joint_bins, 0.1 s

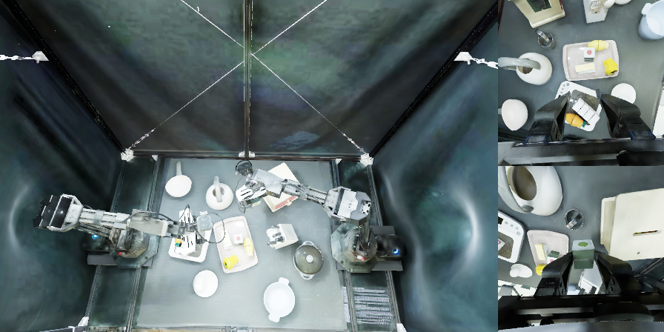R joints -22 21 -13 1 80 42, 161 -36 143, 0 2 -100, 45 -89 -1, 37. L joints -4 -25 42 13 46 -25, 17 161 162, 13 -46 -88, -97 -24 -2, 50. Camera -219 -10 1237, 44 0 -90, 2 -100 1

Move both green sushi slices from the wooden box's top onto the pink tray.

133 131 127 128 126 136 0 127 121 130 127 133 129 213
